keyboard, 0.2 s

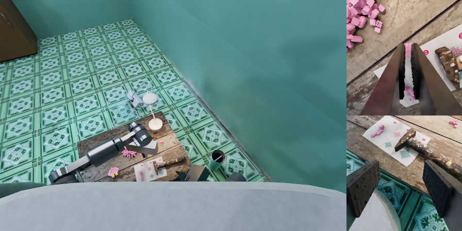R 4 865 248, -58 71 40, 56 0 83, 47. L -172 926 389, 0 100 0, 98 0 -19, 6. Base. Camera 984, -1 80 60, 100 1 0

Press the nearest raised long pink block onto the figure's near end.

L> a1 f1 s13 q3 x6
